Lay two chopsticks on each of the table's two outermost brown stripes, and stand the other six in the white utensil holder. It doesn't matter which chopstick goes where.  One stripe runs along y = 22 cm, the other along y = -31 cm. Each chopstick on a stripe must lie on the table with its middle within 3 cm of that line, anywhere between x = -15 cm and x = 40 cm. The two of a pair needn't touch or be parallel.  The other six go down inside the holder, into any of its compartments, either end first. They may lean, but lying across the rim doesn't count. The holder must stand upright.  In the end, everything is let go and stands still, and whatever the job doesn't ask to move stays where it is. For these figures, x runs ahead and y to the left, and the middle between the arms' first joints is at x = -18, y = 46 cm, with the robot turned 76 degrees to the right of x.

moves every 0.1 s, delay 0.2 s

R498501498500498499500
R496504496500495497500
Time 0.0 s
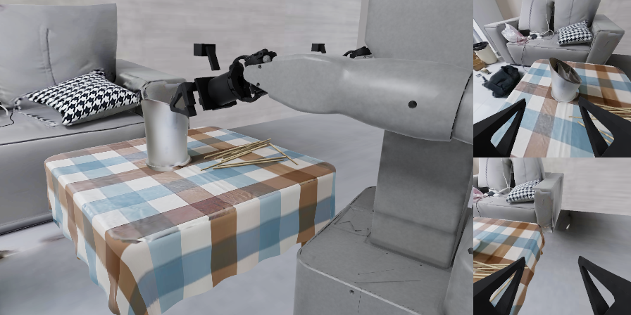C519 R551539544428538558563502577089e670526438 L471538444425537555561503580089e600527352

R492506492500490495500
R490509489501486493500
R487510487502482492500
R486512488502481491500
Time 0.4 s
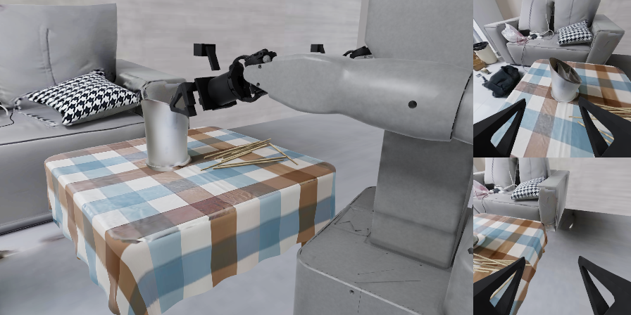C519 R549540541425540552557500582089e672526443 L471538444425537555561503580089e600527352

R486512488502481490500
R486511488502481491500
R486511488502481491500
R487512490502481490500
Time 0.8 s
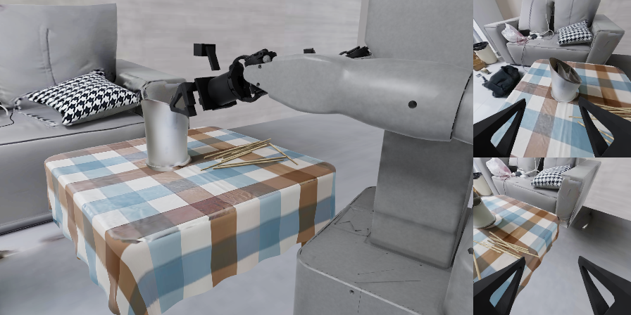C519 R544545535418548532533494594089e679526459 L471538444425537555561503580089e600527352

R487512490503481490500
R487511491503481491500
R487511491503481491500
R487511491502482491500
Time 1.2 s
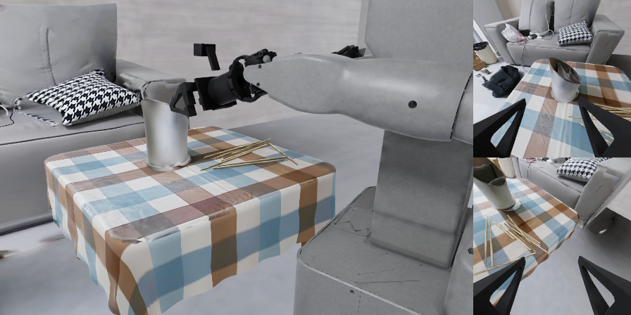C519 R538550528419558510506491599089e681524478 L471538444425537555561503580089e600527352

R487510492503482491500
R487510493503482491500
R487510493503482491500
R487508496503482491500
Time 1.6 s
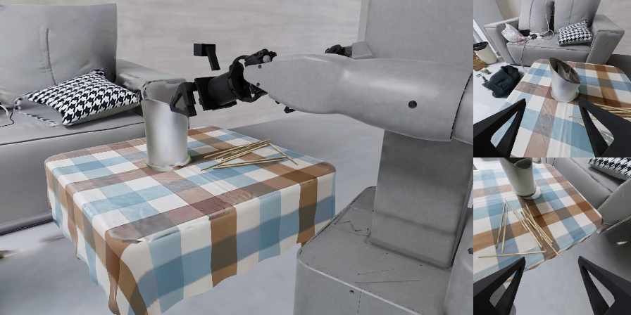C519 R533555521426567490478490597089e677521496 L471538444425537555561503580089e600527352

R487508495503482491500
R486508496503482492500
R485508496503483492500
R486507497503485493500
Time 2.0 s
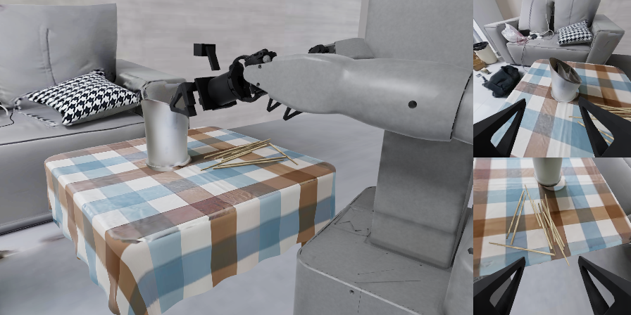C519 R529559515440575473452493588089e669518512 L471538444425537555561503580089e600527352

R488504500502489495500
R491502501502491497500
R493503500502492497500
R495505497501493496500
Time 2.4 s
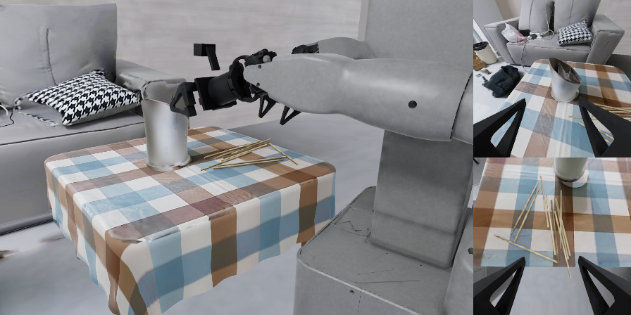C519 R524562511453580464436496576089e658516521 L471538444425537555561503580089e600527352

R494504499501494497500
R495502501501496498500
R496503499501495498500
R497504498501494497500
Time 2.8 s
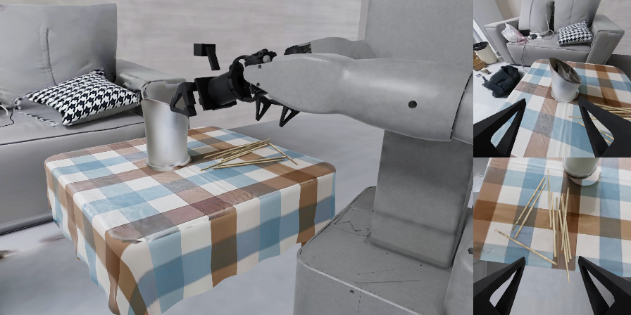C519 R523564511460583461429499570089e653515525 L471538444425537555561503580089e600527352

R496503499501496498500
R496499501
hold
hold
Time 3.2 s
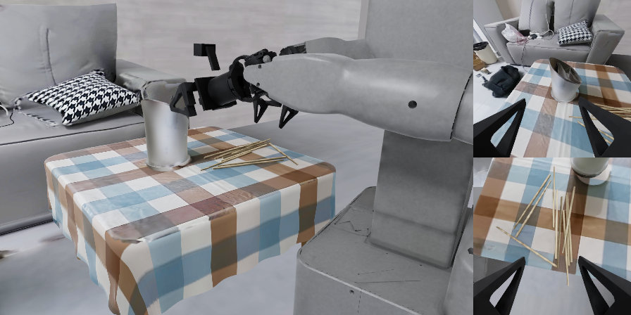C519 R522565510465584459424500565089e650515527 L471538444425537555561503580089e600527352

R500501501
R500502501
R500501501
R495502496500501500460
R489503491499502500460
R477503483497503501460
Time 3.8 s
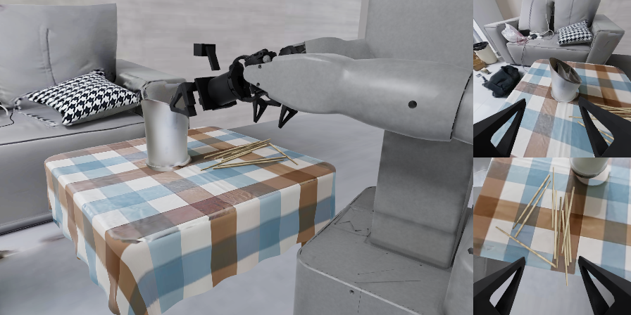C519 R522565510465584459424500565083e649515527 L471538444425537555561503580089e600527352

R469502478496504501480
R472500481496503502500
R471500482496503502500
R469501482496504501500
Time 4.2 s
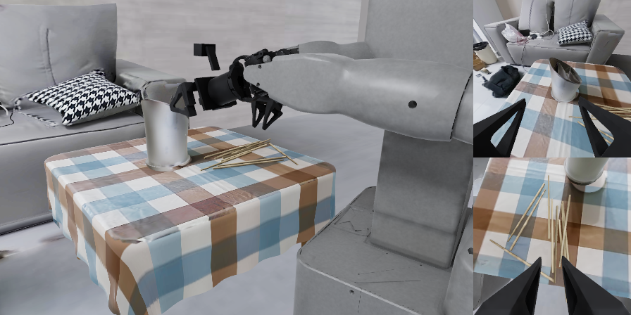C519 R514567504462582458427502568034e643518523 L471538444425537555561503580089e600527352

R466502481496505501500
R465501480496505502500
R464500476495504502500
R466501477495504502500
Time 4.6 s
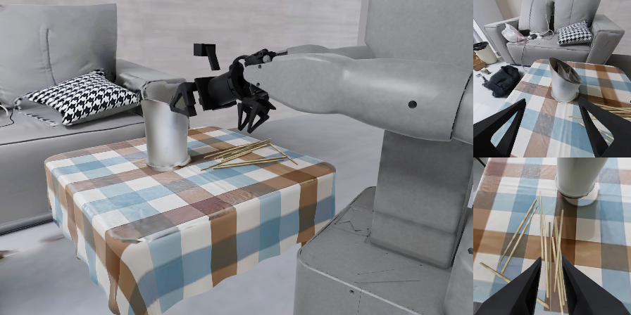C519 R503568499458580457431503572034e634522516 L471538444425537555561503580089e600527352

R465502479496504502500
R468503480496504501500
R471503482496504501500
R481501487497503501500
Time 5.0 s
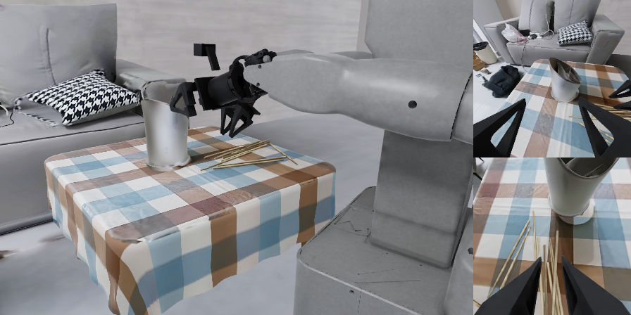C519 R490569491454577455435505576034e624526509 L471538444425537555561503580089e600527352

R487506490498502501500
R489509493
R490511495498502500500
R492508496
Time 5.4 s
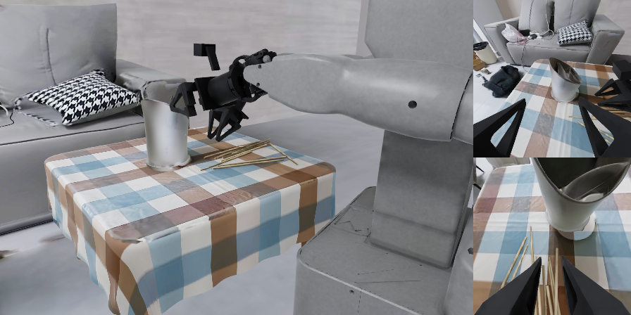C519 R482570485452574454437508578034e617527503 L471538444425537555561503580089e600527352

R493506496
R495503498
R496502498
R497504499
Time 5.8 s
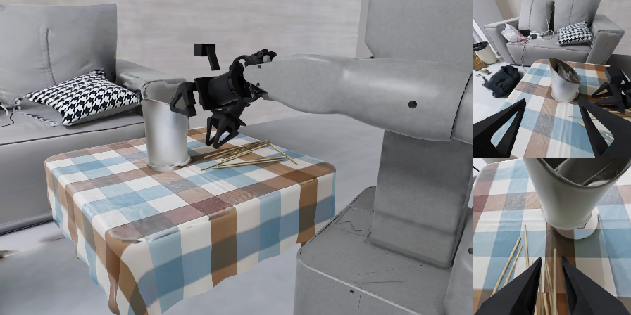C519 R481575485452575454439509579034e615528501 L471538444425537555561503580089e600527352

R498507500
R499507499
R499505499
R499502499
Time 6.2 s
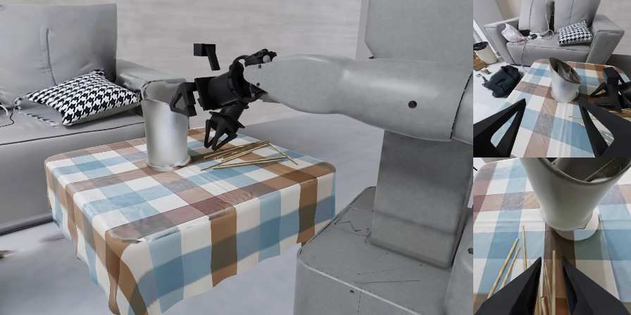C519 R480577485451574454439509579034e614528500 L471538444425537555561503580089e600527352

hold
hold
hold
R498502500499501500484
R497503502499501500484
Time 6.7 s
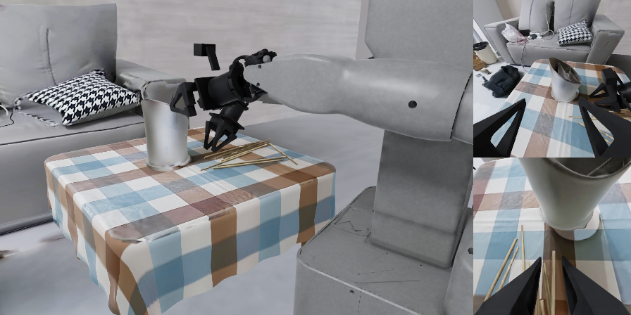C519 R480577485451574454439509579034e614528500 L471538444425537555561503580089e600527352

R498504501499501500490
R499502502
R499504501
R500507500
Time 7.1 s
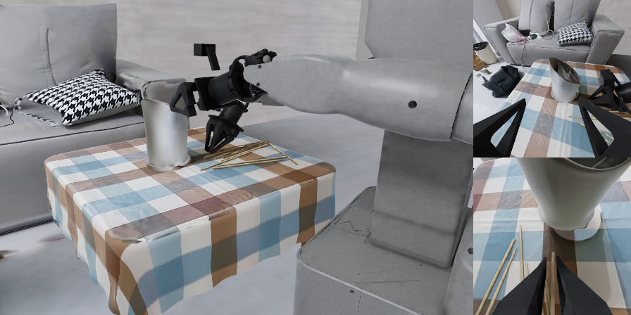C519 R479579485451574454440509579017e613528499 L471538444425537555561503580089e600527352

R500508500
R500507500
R500504500
R500502499
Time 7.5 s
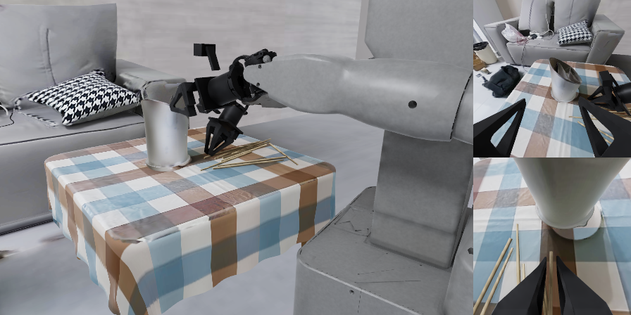C519 R479581485451574454440509579017e613528499 L471538444425537555561503580089e600527352

hold
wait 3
R500503499
R500506500
R500507500
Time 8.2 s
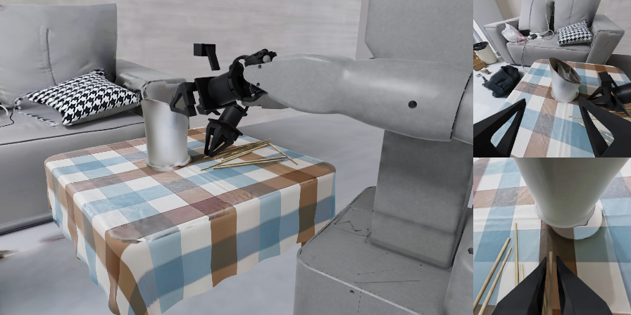C519 R478582485451574454440509579017e613528498 L471538444425537555561503580089e600527352

R501505500500500500483
R501504501501500500483
R501504502501500499494
R501504502
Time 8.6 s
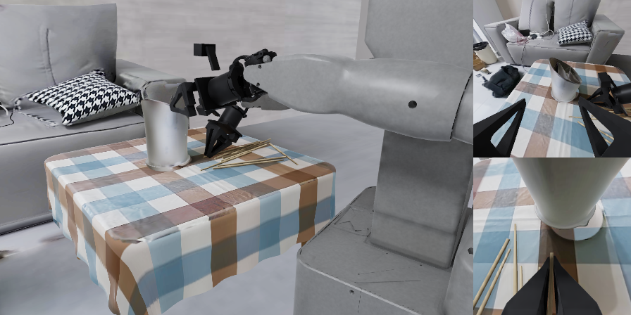C519 R478582485450573453440510579006e612528498 L471538444425537555561503580089e600527352

R501504502
R502504501
R502504501
R501504501
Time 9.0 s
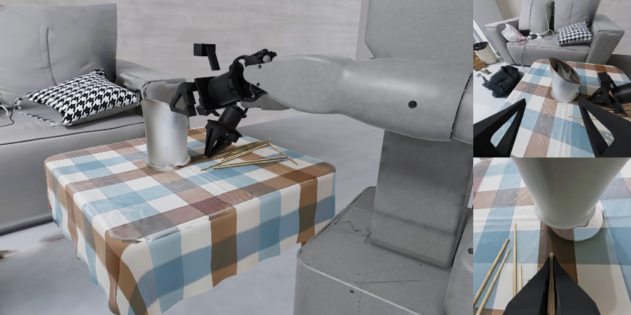C519 R478582485450573453439509579005e612528498 L471538444425537555561503580089e600527352

R501503501
R501503502
R501502501
R501502501
R501502501
R501502501
R502496501
R504490500
R503479499
R501470497
R500472500
R500477500
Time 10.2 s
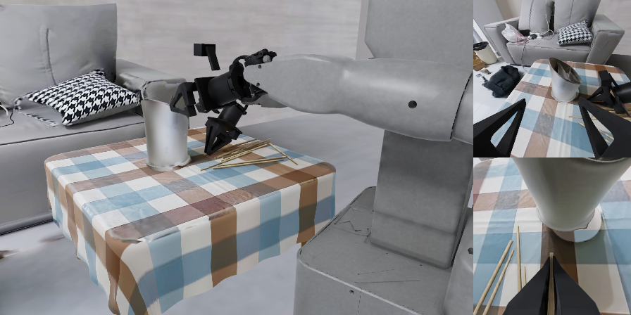C519 R478580484450574454440509579005e612528498 L471538444425537555561503580089e600527352

R500486500
R500491501
R500494501
R499494501
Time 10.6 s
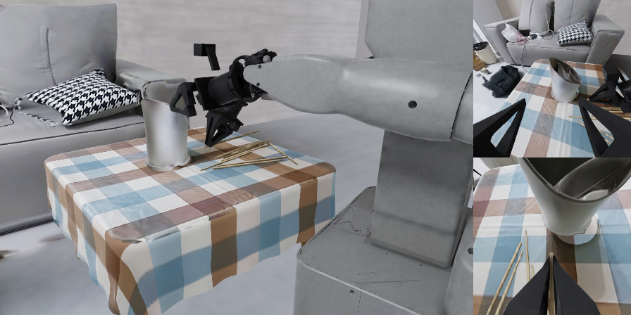C519 R479574483451574454439509579005e614528499 L471538444425537555561503580089e600527352

R499494501
R499494500
R499495501
R500497501
hold
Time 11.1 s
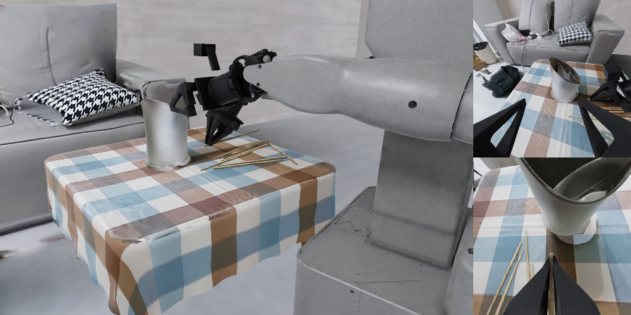C519 R479573483451574454439509579005e614528500 L471538444425537555561503580089e600527352

hold
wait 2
R498494499498500502496
R497488498497501504496
R493475497493502508496
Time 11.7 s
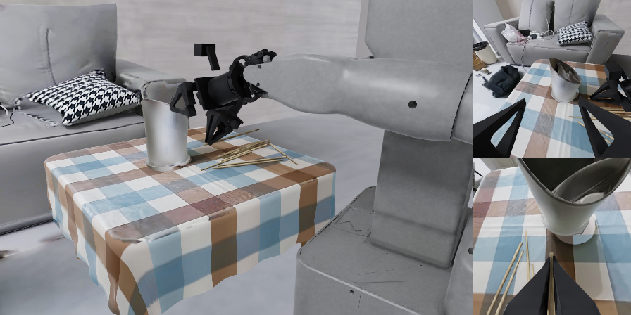C519 R479572484450573453439509579005e614528500 L471538444425537555561503580089e600527352

R492466494490502511496
R491461493487502512496
R491458492486502513496
R488454490486503514496
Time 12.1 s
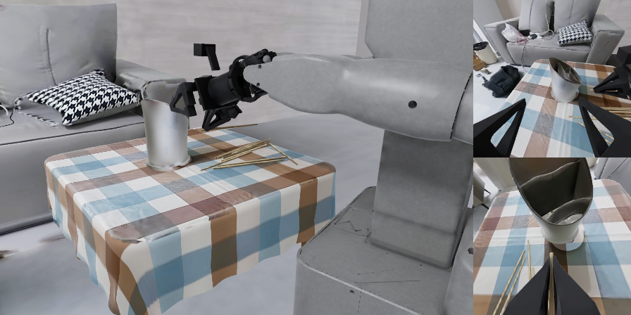C519 R476561486441562448441511580005e615529499 L471538444425537555561503580089e600527352

R488453489486503515496
R488455489485502515496
R488456489485502514496
R486459490485503514496
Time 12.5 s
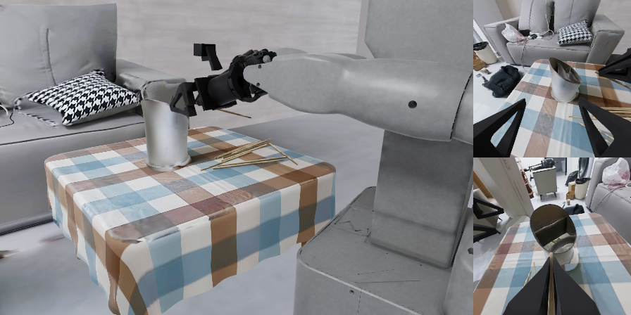C519 R471542485429539441442515580005e615530492 L471538444425537555561503580089e600527352

R483460489485503515496
R480465489485503514496
R478468489486503514496
R478470490486503514496
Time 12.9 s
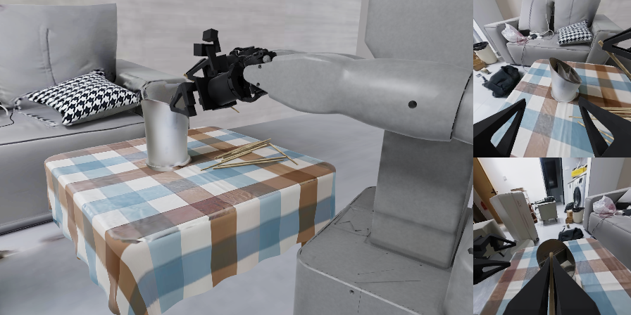C519 R466524483421511439441518579005e611531483 L471538444425537555561503580089e600527352

R478470490485503514496
R477469490485503514496e479495487
R476468490485502514496e479494492
R476472490487502514496
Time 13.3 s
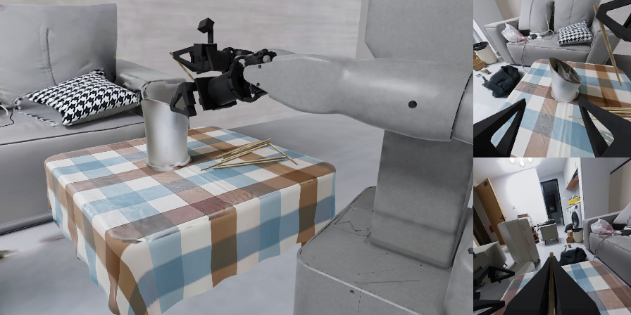C519 R458511480419482444441522578005e603531474 L471538444425537555561503580089e600527352

R476475496486504514496
R479491492487503512496e479492495
R482504486489501510496e483492503
R488524492495500505496
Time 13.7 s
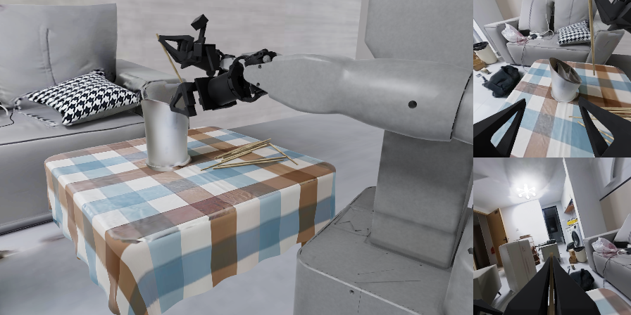C519 R449501479423456453440526576005e595528470 L471538444425537555561503580089e600527352

R494537506498502502496
R498529503e499499513
R499527498e501499515
R501529499
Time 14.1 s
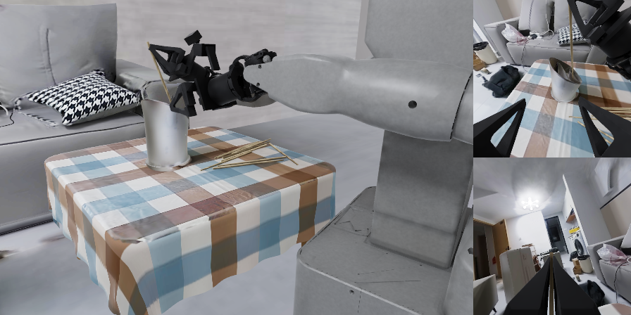C519 R445509476427447458438527574005e589526470 L471538444425537555561503580089e600527352

R499529508
R500529503
R500522499e498498511
R500517500e499498514
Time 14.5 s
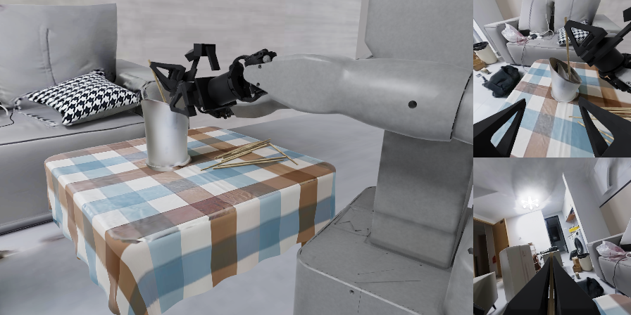C519 R446519475427447457437526573005e588525474 L471538444425537555561503580089e600527352

R500513500
R500511506
R500509502
R500509499
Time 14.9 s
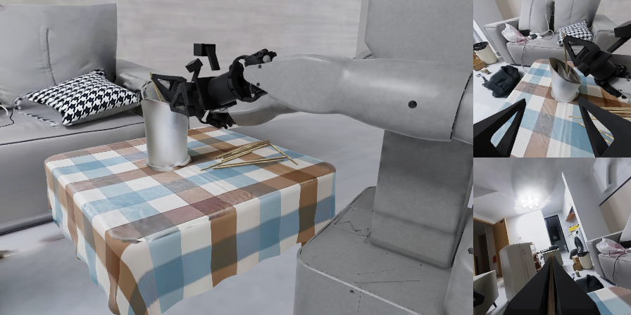C519 R446525475427447457437526573005e588524477 L471538444425537555561503580089e600527352

R500508499e499498510
R499508500e499498512
R499507499
R499505505500501500514
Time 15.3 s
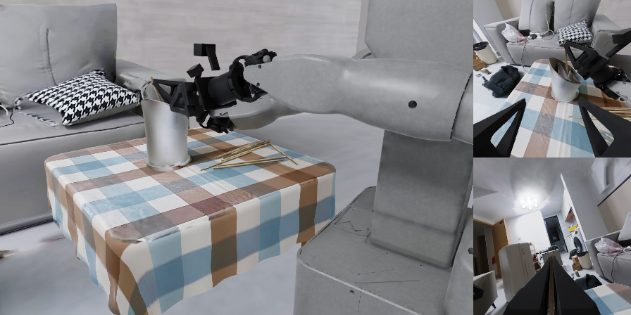C519 R446528474427446457437527573005e587524478 L471538444425537555561503580089e600527352

R500504502500501500514
R500502500500501500512
hold
hold
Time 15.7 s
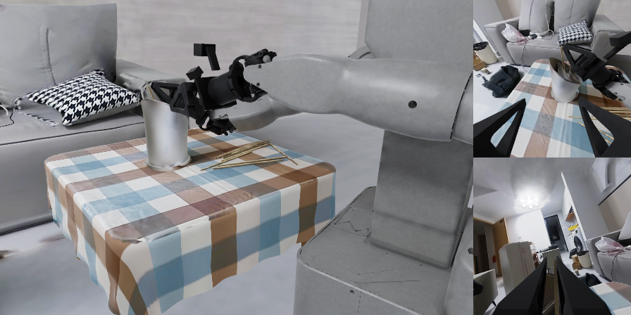C519 R446530475427447457437527573016e586523480 L471538444425537555561503580089e600527352

hold
hold
hold
hold
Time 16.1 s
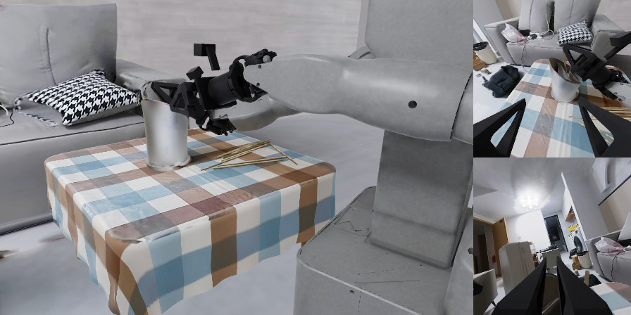C519 R446530475427447457438527573017e586523480 L471538444425537555561503580089e600527352

hold
hold
R502500501502499498500
R504500502504498497500
R511500508508497494500
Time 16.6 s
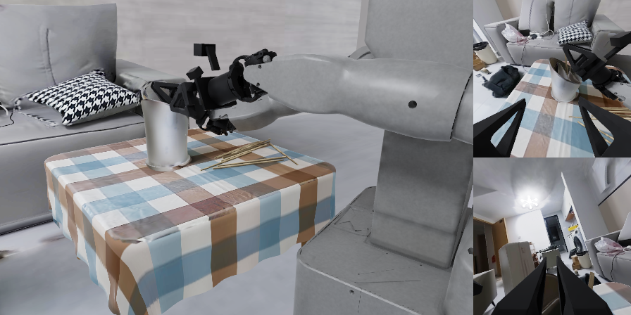C519 R445530475427447458438527574017e587523481 L471538444425537555561503580089e600527352

R516502514512496490500
R523504517515495488521e537505542
R524507520516496488521
R524512516516495487513
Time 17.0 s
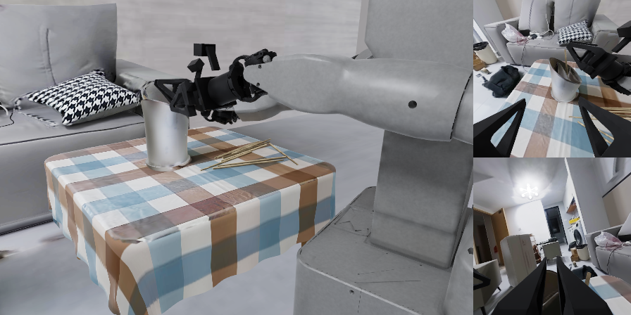C519 R449529477424459449437524574021e594525488 L471538444425537555561503580089e600527352

R522514512516495487500
R521519507516494488500
R520518507516494488500
R519518508516495488500
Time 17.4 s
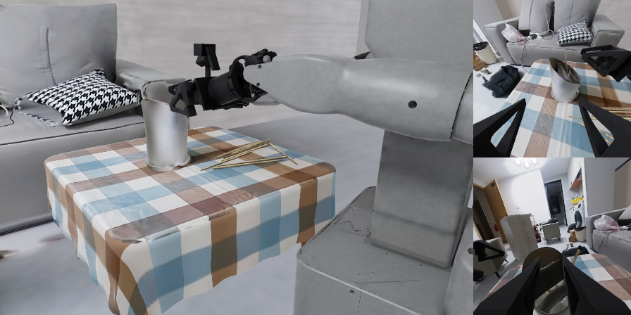C519 R458535482423486438436519575037e606525502 L471538444425537555561503580089e600527352

R519517507516495488500
R519519506516495488500
R519519507517495488500
R519519509517495488500
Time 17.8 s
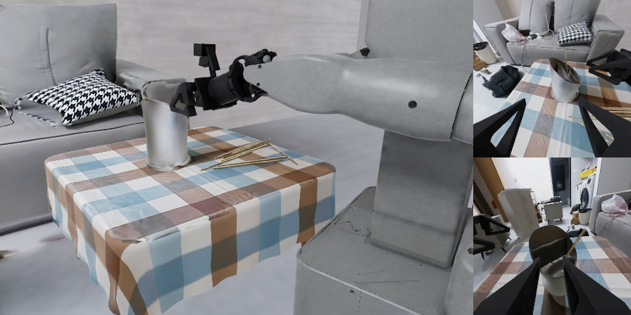C519 R465543483428513432433515573037e611522512 L471538444425537555561503580089e600527352

R519518509516495488500
R518517508516495488500
R519518507516495487500
R518517508516495488500
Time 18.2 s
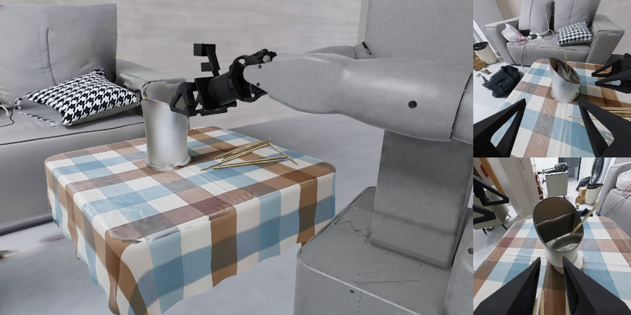C519 R472552484437540433430510571037e614518521 L471538444425537555561503580089e600527352

R518516508515495488500e498490513
R518517508516495488500e497490512
R518518506516495488500
R519519504515495488500
